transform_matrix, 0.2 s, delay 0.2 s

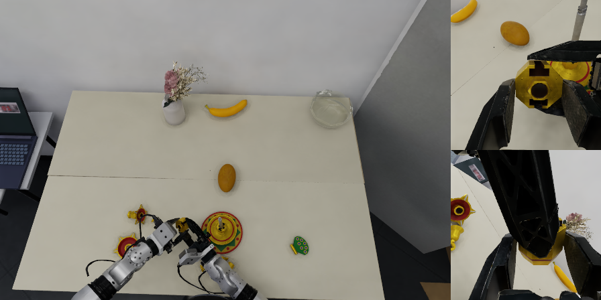R 307 108 138, 73 66 16, 36 -57 74, 38. L 302 116 143, 65 -61 -46, -73 -66 -16, 38. Camera 72 -42 1107, 46 3 -89, 3 -100 -2
right matrix: -0.585 0.356 0.728 0.307 0.479 -0.573 0.665 0.108 0.654 0.738 0.165 0.138; gripper: 0.038
left matrix: 0.205 -0.731 0.651 0.302 -0.441 -0.663 -0.606 0.116 0.874 -0.163 -0.458 0.143; gripper: 0.038

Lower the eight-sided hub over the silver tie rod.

right matrix: -0.579 0.358 0.732 0.308 0.482 -0.574 0.662 0.107 0.658 0.736 0.159 0.138; gripper: 0.000
left matrix: 0.203 -0.731 0.652 0.302 -0.440 -0.663 -0.606 0.116 0.875 -0.164 -0.456 0.145; gripper: 0.049
